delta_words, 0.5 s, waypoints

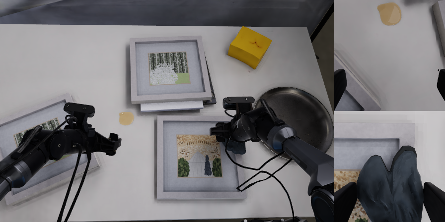R 231 800 296, 1 98 21, 100 -1 2, 73. L -152 746 259, 30 88 36, 94 -22 -25, 100. Camera 860, 4 91 42, 100 -4 0

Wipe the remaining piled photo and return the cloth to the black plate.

R left 75 up 3 near 42 cw 1 tipleft 1 close 12 L right 0 tipaway 0
